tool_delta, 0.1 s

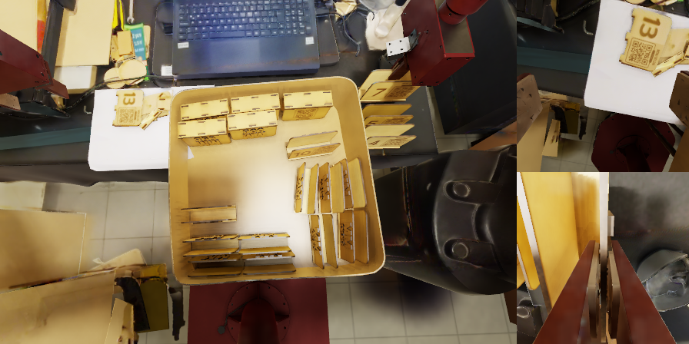R 278 438 297, 0 100 0, -2 0 100, 2. L -371 378 211, -5 98 20, 97 0 26, 74. Base. Head 0 78. Camera 558, 0 98 21, 100 0 0

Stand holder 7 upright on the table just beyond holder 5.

R498500530500500500498 L500500500500500500500 B500500500
